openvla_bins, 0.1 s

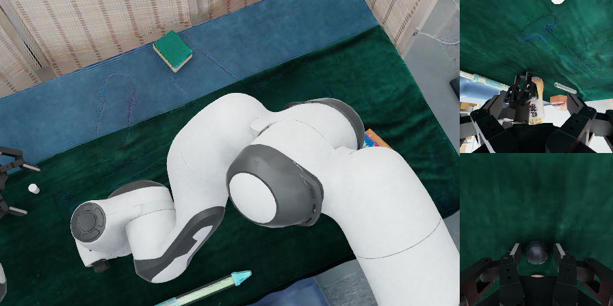R -196 205 1229, 14 26 95, -43 -85 30, 43. L -422 80 1134, 78 33 53, 18 -93 33, 85. Camera 1252, 0 -33 -94

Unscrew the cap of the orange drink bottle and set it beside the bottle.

127 126 121 128 128 128 151 128 128 128 128 128 128 255
